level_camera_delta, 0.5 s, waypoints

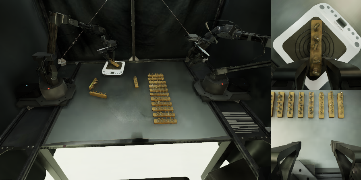R 317 427 804, -57 82 -1, -3 -1 100, 54. L -183 526 1020, 30 90 -33, -72 -2 -70, 22. Camera 588, 0 62 79, 100 1 0

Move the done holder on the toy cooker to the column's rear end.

R500500500500500500500 L502467504503500498478
